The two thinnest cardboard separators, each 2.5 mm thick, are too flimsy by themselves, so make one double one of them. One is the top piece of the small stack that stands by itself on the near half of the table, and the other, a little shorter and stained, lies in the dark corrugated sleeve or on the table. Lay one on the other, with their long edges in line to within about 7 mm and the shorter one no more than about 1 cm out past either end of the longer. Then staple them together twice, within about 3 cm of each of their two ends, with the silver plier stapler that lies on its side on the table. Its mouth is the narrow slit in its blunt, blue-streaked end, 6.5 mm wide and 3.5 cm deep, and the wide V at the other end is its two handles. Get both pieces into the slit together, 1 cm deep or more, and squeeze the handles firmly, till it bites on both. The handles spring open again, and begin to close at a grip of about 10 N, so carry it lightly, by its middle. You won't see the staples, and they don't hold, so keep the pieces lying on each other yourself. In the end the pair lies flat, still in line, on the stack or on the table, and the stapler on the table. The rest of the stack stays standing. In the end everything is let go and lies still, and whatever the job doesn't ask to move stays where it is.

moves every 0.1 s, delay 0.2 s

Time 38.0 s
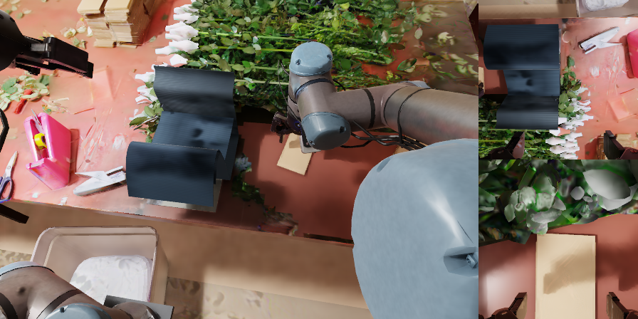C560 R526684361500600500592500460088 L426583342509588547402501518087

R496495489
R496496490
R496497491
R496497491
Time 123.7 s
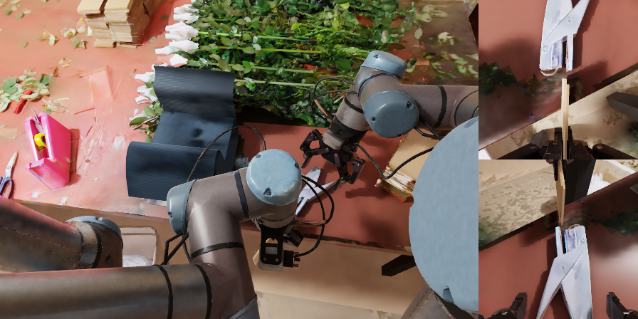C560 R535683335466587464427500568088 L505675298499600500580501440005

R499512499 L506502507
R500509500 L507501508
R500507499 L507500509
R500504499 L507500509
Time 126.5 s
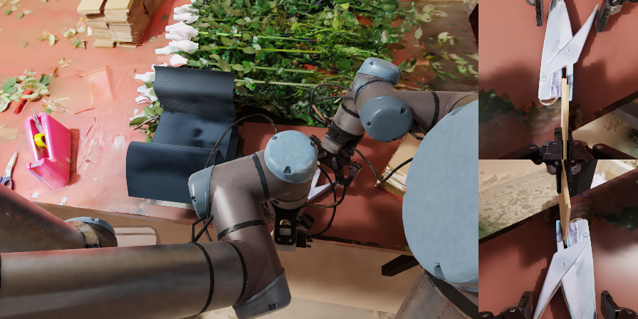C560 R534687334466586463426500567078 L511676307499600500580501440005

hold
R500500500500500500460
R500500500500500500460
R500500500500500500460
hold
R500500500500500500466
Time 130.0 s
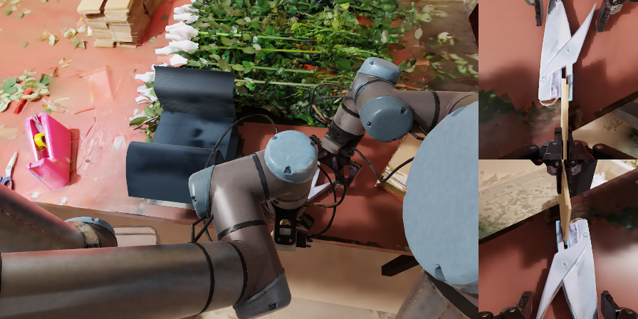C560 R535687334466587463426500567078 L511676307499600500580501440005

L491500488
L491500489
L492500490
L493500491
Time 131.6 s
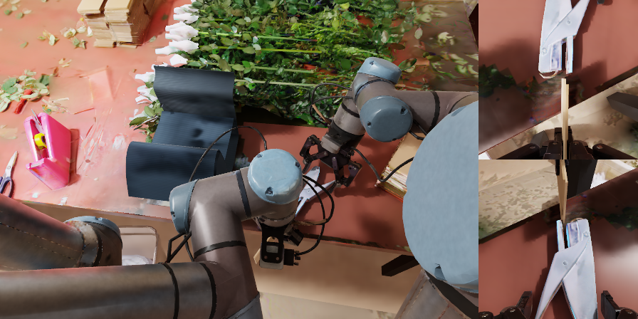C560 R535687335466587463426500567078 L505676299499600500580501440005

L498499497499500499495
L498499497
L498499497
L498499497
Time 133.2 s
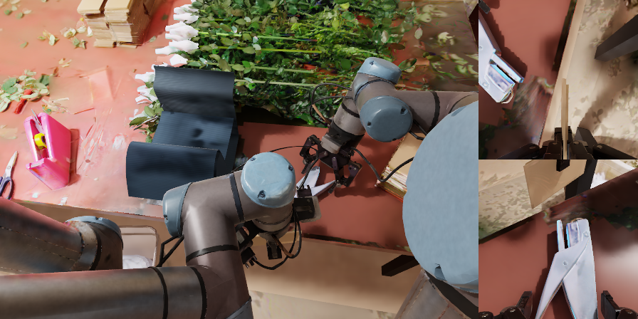C560 R535687334466587463426500567078 L503676297500600500500500400005

L501499500500608499495
L501499500500611499495
L501499500501611499495
L501500500501611499495
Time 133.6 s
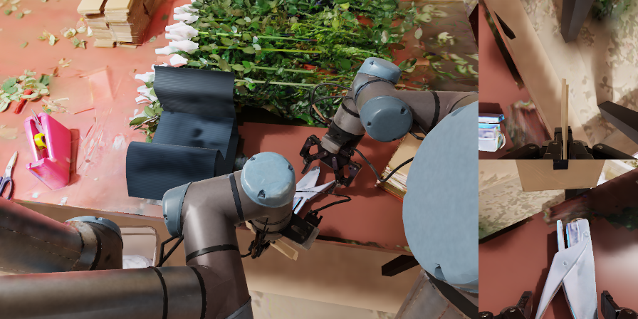C560 R535687334466587463426500567078 L503676297501600500435500424005

L501500500501605499495
L501500500501599499495
L501499501501587499495
L501499501501576500495
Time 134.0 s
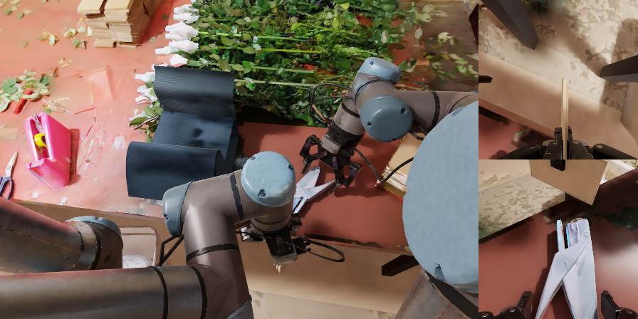C560 R535687334466587463426500567078 L503676297501600499401501485005

L501499500500558500495
L501499500500541500495
L502499500500525500495
L502500500500514500495
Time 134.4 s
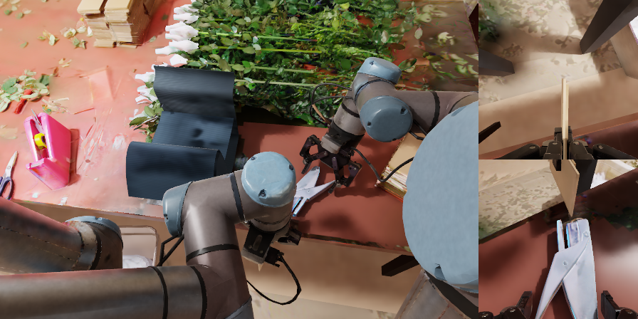C560 R535687334466587463426500567078 L503676297501600499411501546005

L502500500500507500495
L501500500500503500495
hold
hold
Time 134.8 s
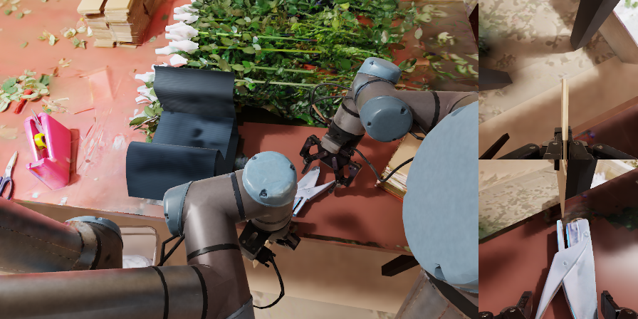C560 R535687334466587463426500567078 L503675297501600499419501559005

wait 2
L503500503
R499500501 L504501505
L505501508
L506501510500501500495
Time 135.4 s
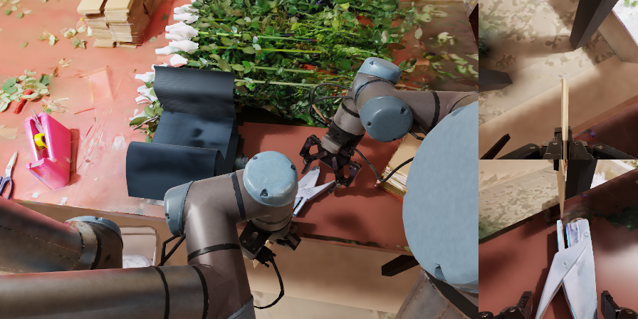C560 R535687334466587463426500567078 L504675297501600499420501560005

L506501509
L505501508
L505500507
L505500507
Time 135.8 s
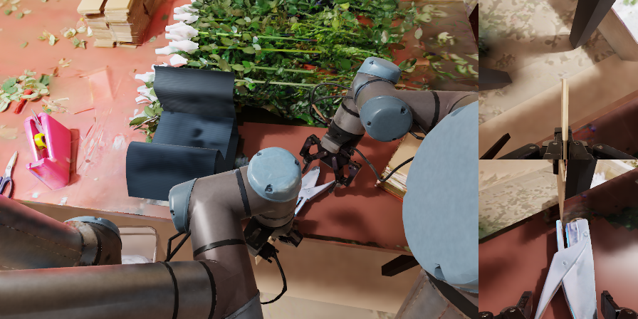C560 R534687335466587463426500568078 L505676299500600499420501561005

L505500507
L505500507
L506500507
L506500507
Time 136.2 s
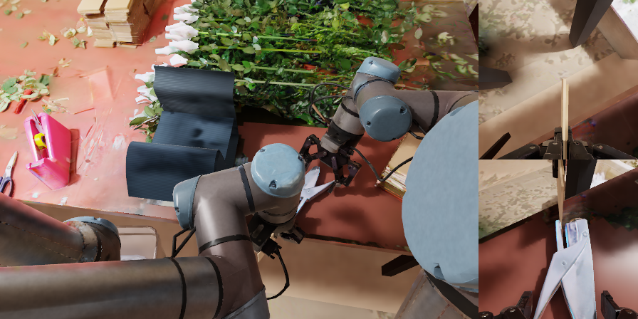C560 R534687335466587463426500567078 L507676300500600499421501561005

L506500508
L506500508
L505500507
L505500507
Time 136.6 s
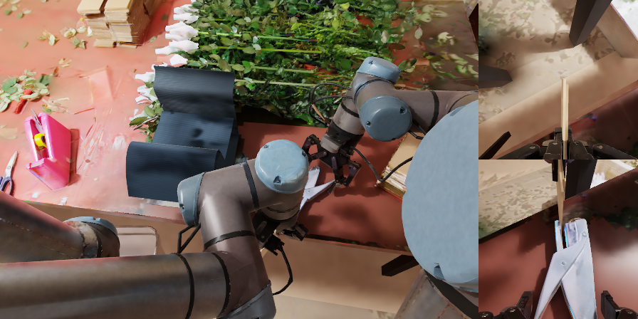C560 R534687335466587463426500567078 L508676302500600499421501561005

L505500507
L504500506
L504500506
L503500505
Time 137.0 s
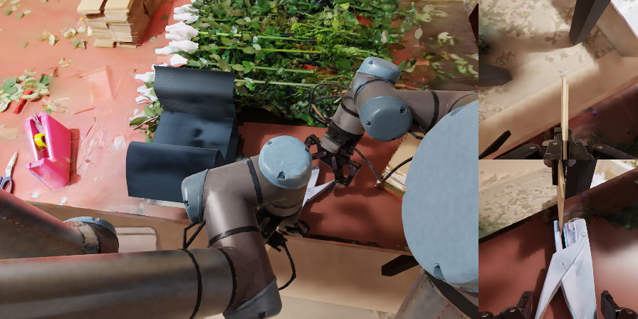C560 R534687335466587463426500567078 L509676304500600499421501561005

L503500505
L502500505
L502500504
L502500504
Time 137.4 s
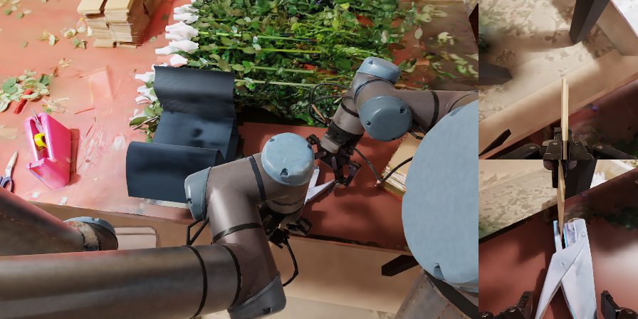C560 R534687335466587463426500567078 L510676305500600499421501561005

L501500504
L501500504
L501500504
L501500504
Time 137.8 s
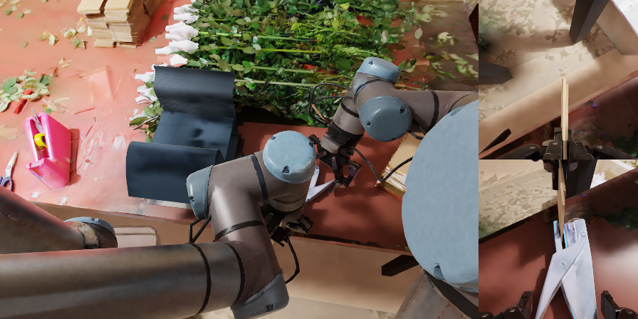C560 R534687335466587463426500567078 L511676306501600499421501561005

L502500504
L502500504
L502500504
L501500503
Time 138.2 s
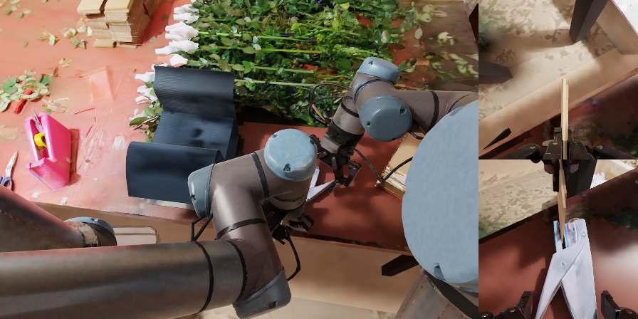C560 R534687335466587463426500567078 L511676306501600499421501561005

L500500503
hold
hold
hold
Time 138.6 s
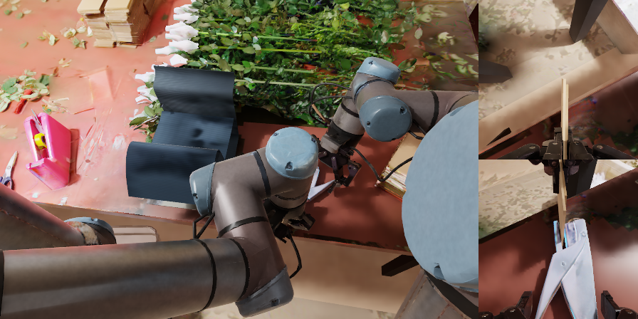C560 R534687335466587463426500567078 L512676307501600499421501561005

hold
hold
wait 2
R500500500500500500460
R500500500500500500460
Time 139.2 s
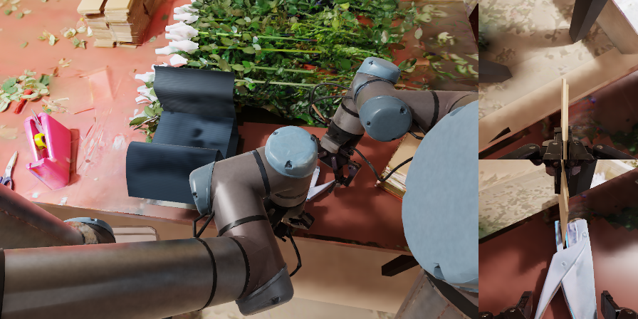C560 R534687335466587463426500567078 L512676308500600499421501561005

R500500500500500500460
hold
R500500500500500500466
R500501499500500500470
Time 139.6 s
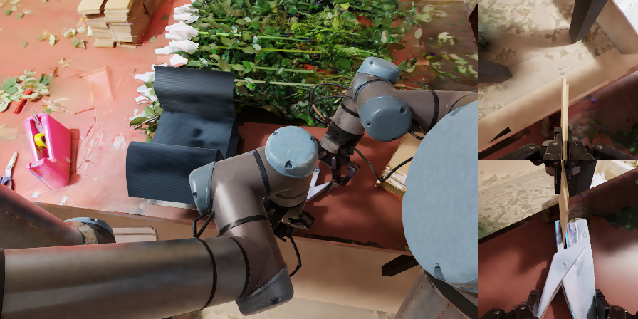C560 R534687335466587463426500567062 L512676308500600499421501561005

R500501499500500500470
R500501499500500500470
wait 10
R500501499500500500528
R500501499500500500528
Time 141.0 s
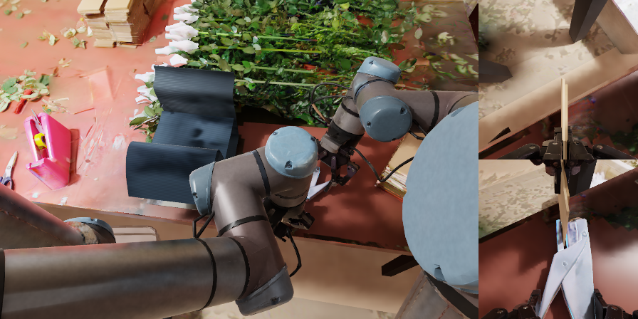C560 R534687335466587463426500567060 L512676307500600499421501561005

R500501499500500500528
R500501499500500500528
R500500500500500500520
R500500500500500500506
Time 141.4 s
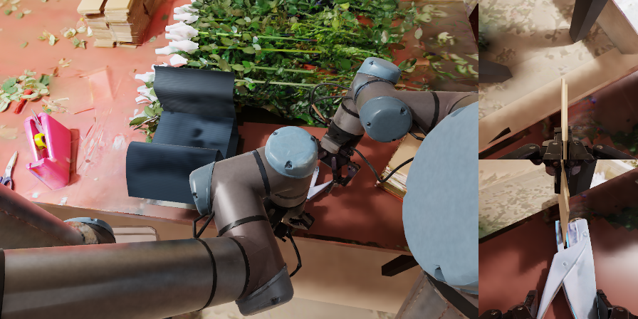C560 R534687335466587463426500567075 L512676307501600499421501561005

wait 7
R500496500 L497499495
R500493500 L494497491
R500489500 L491496487
R500487501 L490496485
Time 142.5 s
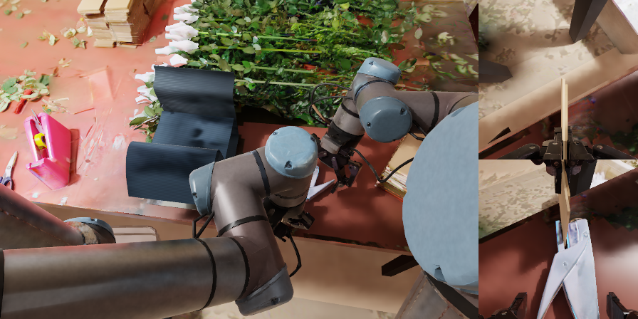C560 R534687334466587463426500567088 L512676307500600499421501561005

R500487501 L489496485
R500488501 L490496486
R500489501 L491496487
R502487503 L491493487
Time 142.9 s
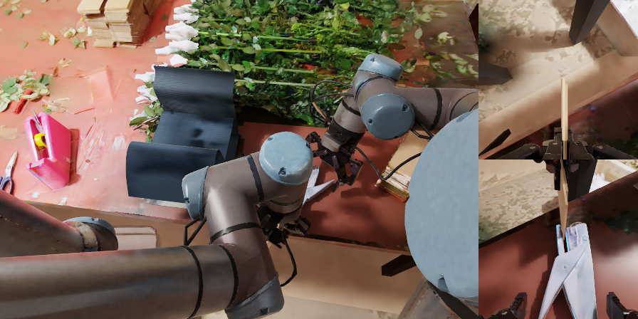C560 R534684334466587463426500567088 L509675304501600499421501561005

R503485506 L491489487
R505482508 L490486487
R506480510 L490484487
R507479510 L490483486
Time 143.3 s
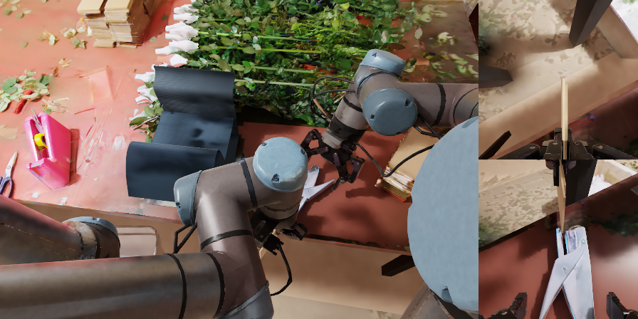C560 R535682335466587463426500567088 L507673301501600499421501561005

R506484508 L493487489
R504488506 L495491492
R502493504 L497495496
R501496502 L498498498
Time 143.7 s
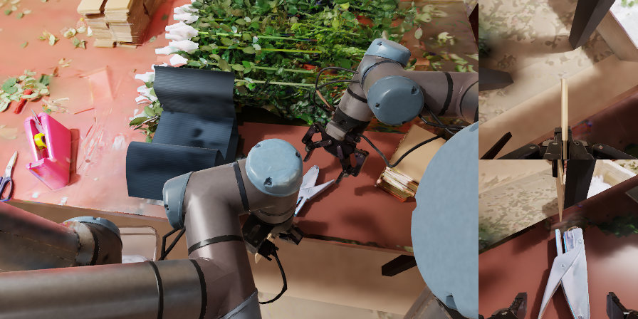C560 R536677337466587463426500567088 L505669298501600499421501561005

R501498502
hold
hold
hold
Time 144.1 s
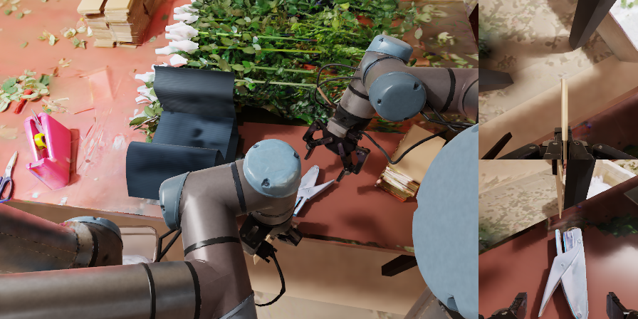C560 R536676338466587463426500567088 L504668297500600499421501561005

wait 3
L501500500501499499495
L502498502502496498495
L504496504503492496495
L506493507505487494495
L508490510506482491495
L510487512508476489495
L511484515508472486495
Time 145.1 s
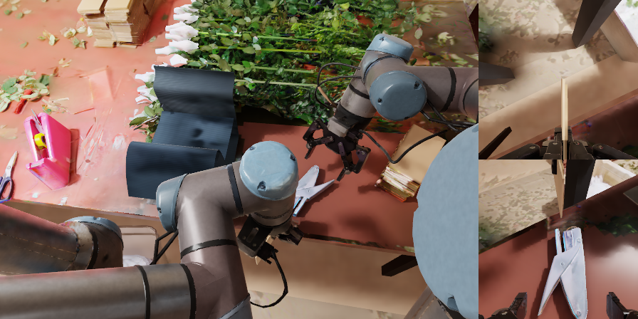C560 R537676338466587463426500567088 L505668298503600501417502556005

L512481516508467483495
L513477518508464480495
L513474518507461477495
L512471519505460475495
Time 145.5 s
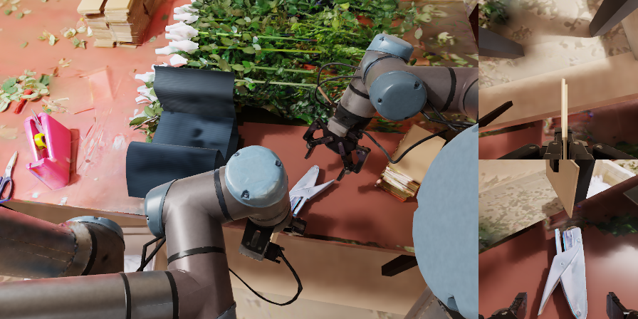C560 R537676338466587464426500567088 L507664301513599510407508537005

L511469519503459473495
L510468518501459472495
L508467517500460471495
L507466516498461471495
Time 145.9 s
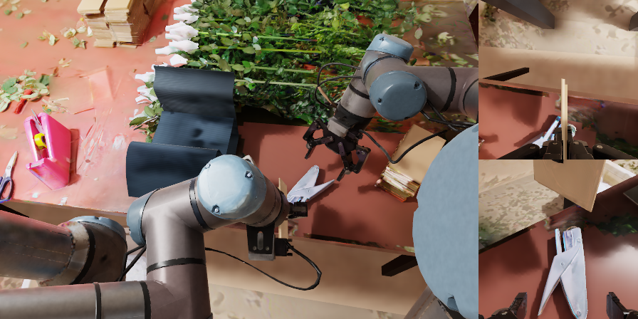C560 R537676338466587463426500567088 L510658306527594521404526506005

L505467515497464471495
L503469514496467472495
L502471512495471474495
L501475510495475478495
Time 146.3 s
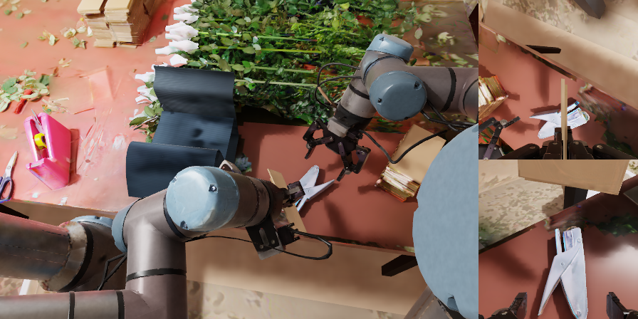C560 R537676338466587463426500567088 L512650309540586532416548475005

L500479508495480482495
L500485506496485487495
L499490504498491491495
L499494503499495495495
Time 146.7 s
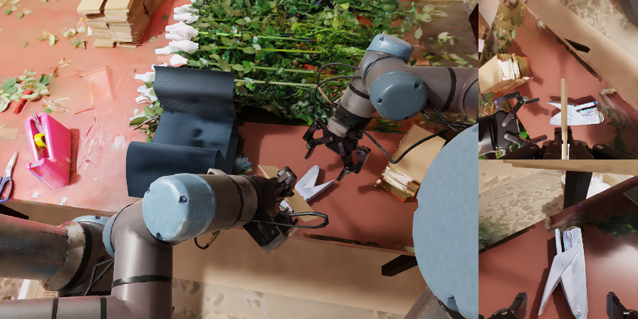C560 R537676338466587463426500567088 L513644312548579538434562457005

L500497502500497497495
hold
hold
hold
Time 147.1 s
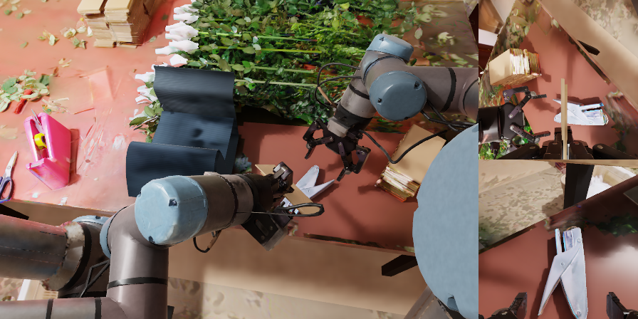C560 R537676338466587463426500567088 L512642313551576540441564452005

R499499499500499501500
R497497499500497502500
R495494498501494504500
R491491497503490507500
